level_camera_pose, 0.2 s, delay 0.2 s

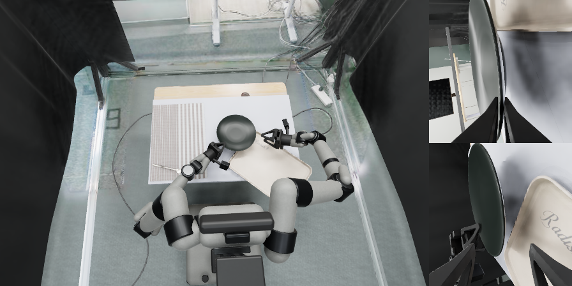R 253 1148 484, -88 39 27, 38 92 -11, 53. L 45 1167 455, 66 35 66, -25 94 -25, 6. Camera 1235, 0 93 37, 100 0 0
R563787371412539527538592489053 L511792364566535566475594475006

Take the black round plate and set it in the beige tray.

R563787371412539527538592489054 L511791364566534567476594476000
